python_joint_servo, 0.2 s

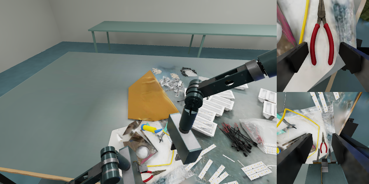R joints 37 97 -47 -96 137 46 144, 378 -149 160, 1 0 -100, -98 -21 -1, 36. L joints -94 -98 160 -112 -3 98 4, 338 -10 23, 10 -38 -92, -97 -25 0, 60. Torso joints 104. Base. Camera 102 1 682, 79 1 -61, 1 -100 0
right.servo_j([0.653, 1.697, -0.824, -1.670, 2.397, 0.807, 2.507])
right.gripper.move(0.036)
left.servo_j([-1.646, -1.708, 2.796, -1.956, -0.059, 1.706, 0.068])
left.gripper.move(0.060)
torso.move(0.104)
base.move(0.000, 0.000, 0.000)

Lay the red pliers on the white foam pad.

left.servo_j([-1.668, -1.728, 2.796, -2.016, -0.073, 1.791, 0.054])
